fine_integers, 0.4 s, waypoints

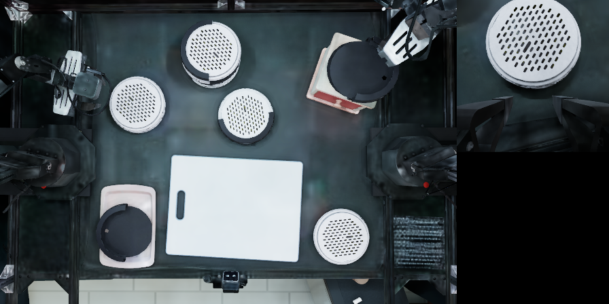R 258 -348 183, 13 12 -98, -69 73 0, 19. L 180 344 59, -9 -39 -91, -97 23 0, 49. Camera 2 -5 867, 3 1 -100, 0 -100 -1
25788,-34762,18302,-11000,27581,996,1938,17968,34351,5922,17324,-21913,3702,4939

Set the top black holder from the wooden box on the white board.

22084,-30558,20462,-10948,27323,1032,0,17876,34457,5950,17452,-21798,3739,5000
